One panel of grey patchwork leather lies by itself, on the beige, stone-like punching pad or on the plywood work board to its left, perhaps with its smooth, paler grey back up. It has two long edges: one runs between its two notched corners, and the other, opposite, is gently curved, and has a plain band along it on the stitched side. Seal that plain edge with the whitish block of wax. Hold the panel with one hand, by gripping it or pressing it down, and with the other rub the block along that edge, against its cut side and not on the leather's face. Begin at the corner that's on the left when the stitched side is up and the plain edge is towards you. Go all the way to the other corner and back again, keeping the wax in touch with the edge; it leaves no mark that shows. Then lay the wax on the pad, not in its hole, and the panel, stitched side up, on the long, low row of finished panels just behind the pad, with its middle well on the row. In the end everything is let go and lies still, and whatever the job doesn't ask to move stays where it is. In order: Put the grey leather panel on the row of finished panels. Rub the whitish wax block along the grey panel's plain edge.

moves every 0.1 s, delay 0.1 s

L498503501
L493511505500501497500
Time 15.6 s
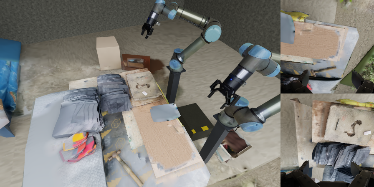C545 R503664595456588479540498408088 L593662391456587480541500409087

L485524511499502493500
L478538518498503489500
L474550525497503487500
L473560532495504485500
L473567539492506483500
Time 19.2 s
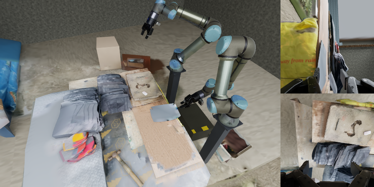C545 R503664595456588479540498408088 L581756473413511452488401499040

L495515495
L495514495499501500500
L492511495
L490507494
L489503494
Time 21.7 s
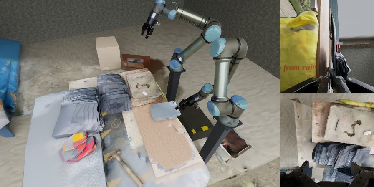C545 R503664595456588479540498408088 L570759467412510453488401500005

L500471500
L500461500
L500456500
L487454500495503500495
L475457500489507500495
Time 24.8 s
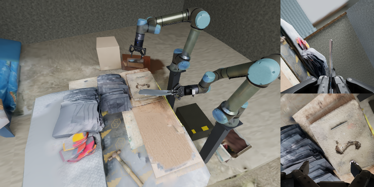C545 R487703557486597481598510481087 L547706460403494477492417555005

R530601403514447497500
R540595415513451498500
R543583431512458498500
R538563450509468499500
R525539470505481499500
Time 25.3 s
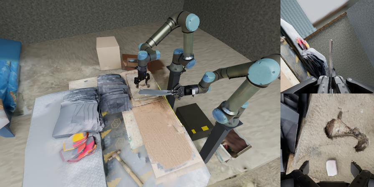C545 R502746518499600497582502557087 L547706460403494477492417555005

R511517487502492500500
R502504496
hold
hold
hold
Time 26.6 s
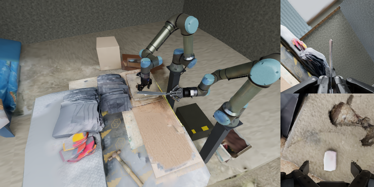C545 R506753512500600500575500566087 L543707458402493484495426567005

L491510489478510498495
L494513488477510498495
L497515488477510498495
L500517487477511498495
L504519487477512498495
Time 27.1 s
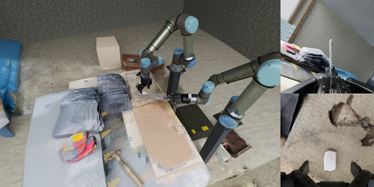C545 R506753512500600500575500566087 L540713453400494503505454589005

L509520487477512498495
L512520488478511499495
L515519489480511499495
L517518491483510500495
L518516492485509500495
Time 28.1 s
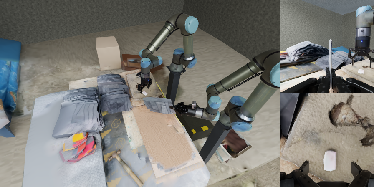C545 R506753512500600500575500566087 L552727445406505533533503594005

hold
hold
hold
hold
R500501500500500500460 L500500500
R500502500500500500460 L500501500
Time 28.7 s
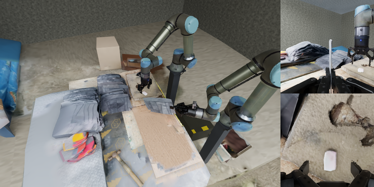C545 R506753512500600500575500566087 L552728445406505533533504594005

R500503500500500499460 L500502500
R501503501500500499469 L500503500
R501503501500500499484 L500503500
R501502501500500500495 L500503500
R500503500 L500503500
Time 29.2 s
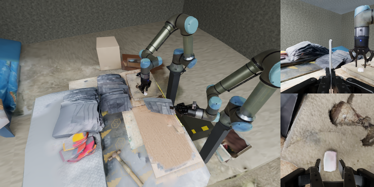C545 R506754512500600500575500566041 L552728445406505533533504594005

R501503500
R501503500 L500502500
R501502501 L500502500
R501503501 L500503500
R500503501 L500502500
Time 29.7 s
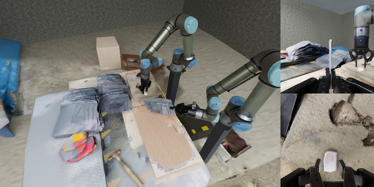C545 R506755512500600500575500566042 L552729445406505533533504594005

R500503501 L500502500
R500503501 L500502500
R500503501 L500503500
R500503501 L501503500
R501503501 L501503500
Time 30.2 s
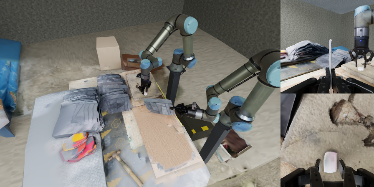C545 R506756512500600500575500566042 L552730445406505533533504594005

R501503501 L500503500
R500503501 L499503500
R500503501 L500503500
R500503501 L500503500
R500503501 L500503500
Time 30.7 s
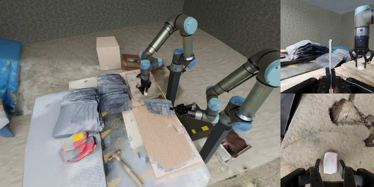C545 R506757512500600500575500566042 L552731445406505533533504594005

R500502501 L500503500
R501502501 L500503500
L501504500
R500500500 L500500500
L500500500
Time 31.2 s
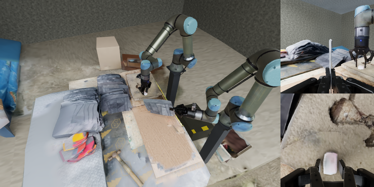C545 R506757512500600500575500566042 L552732445406505533533504594005

hold
hold
R501501501
R501501502
R501501501
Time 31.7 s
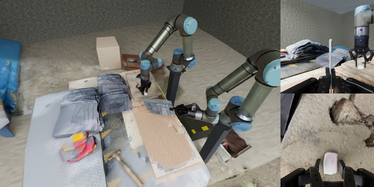C545 R506757512500600500575500566042 L552732445406505533533504594005

R500501501
hold
hold
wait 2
R500501500500500500493
R500501500500500500493
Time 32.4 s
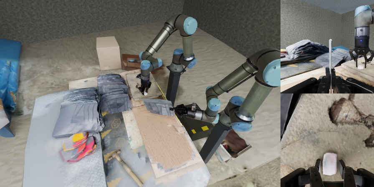C545 R507758512500600500575500566042 L552732445406505533533504594005

R500501500500500500492
hold
hold
hold
R500501500
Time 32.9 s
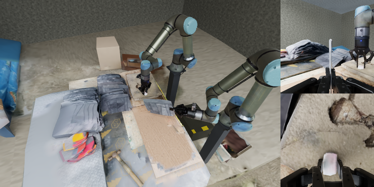C545 R507758512500600500575500566034 L552732445406505533533504594005

hold
R500501500
R500501500
hold
hold
R500501500
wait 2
R500501500
hold
R500502500
hold
R500500500
hold
R500499500
R501498501
R501497501
R501498500
hold
R500500500
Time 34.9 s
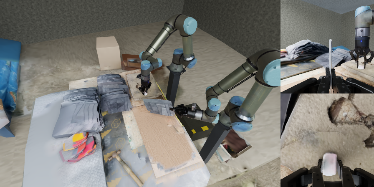C545 R507758513500600500575500566033 L552732445406505533533504594005

hold
hold
hold
hold
hold
hold
R500500499
R500501499
R500501500
R500501500
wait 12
R500501500
hold
hold
hold
hold
hold
hold
hold
hold
R500500500
R500500500500500500466
R500500500500500500466
R500500500500500500467
R500500500500500500469
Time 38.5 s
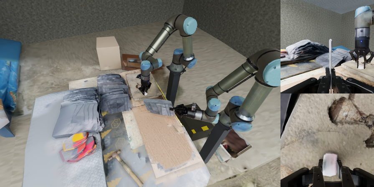C545 R507759513500600500575500566031 L552732445406505533533504594005

R500500500500500500469
R500500500500500500469
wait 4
R500496500
R500492500
R500476500
R499463500
R508452487
R516451474
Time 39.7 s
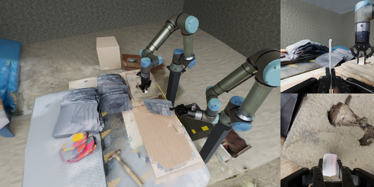C545 R507750512501600501575499566031 L552732445406505533533504594005

R523450464
R522450465
R523450466
R522450466
R523450465
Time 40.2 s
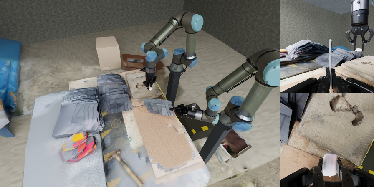C545 R517728498501600501575499566031 L552732445406505533533504594005

R522450465
R523451465
R522452466
R523452466
R523452466
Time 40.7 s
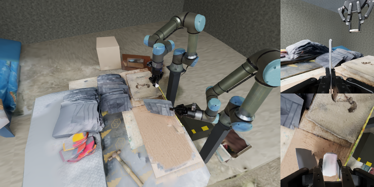C545 R527705482500600500575500566031 L552732445406505533533504594005

R523452466
R523452465
R514470478
R506488491
hold
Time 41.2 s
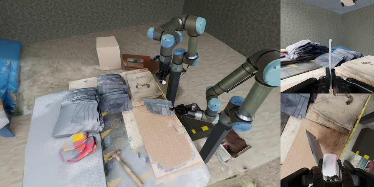C545 R536686468500600500575500566031 L552732445406505533533504594005

hold
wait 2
R506514487501492502490
R523547458504473506490
R542579433507456509490
R543575440507459508490
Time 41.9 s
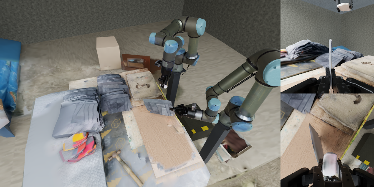C545 R540696459495600503561501580031 L552732445406505533533504594005

R525540469503478504490
R508511492501494501490
hold
hold
hold
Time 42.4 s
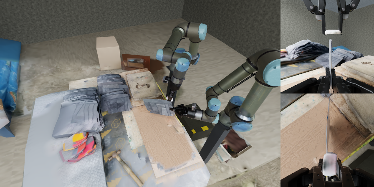C545 R549710448489599505537499593031 L552732445406505533533504594005

hold
R500502499500501500490
R500502498
R499502498501502500490
R499502498501502500490
R499502499501503500490
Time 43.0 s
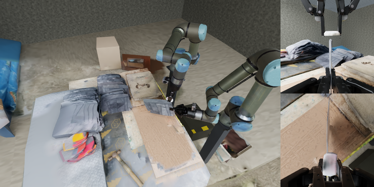C545 R549711448489599506538499592031 L552732445406505533533504594005

R500502499
R499502499501502499490
R499502499
R499502500
R499502500
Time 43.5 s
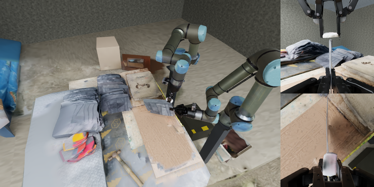C545 R549712447490599507541497591031 L552732445406505533533504594005

R499503500
R499503500
R500502501
R500502501
hold
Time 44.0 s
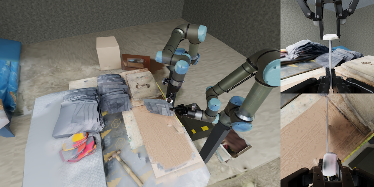C545 R549713447490599507541497591031 L552732445406505533533504594005

R499501500
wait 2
R499501500
R499502500
R499502500
R500503501
R500502501
R500502500
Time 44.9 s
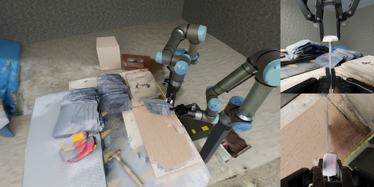C545 R548714447490599507541497591031 L552732445406505533533504594005

R500500500
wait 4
R500501500
R498501501499500499490
R497501501
R495501502498500497490
R494501503498500496490
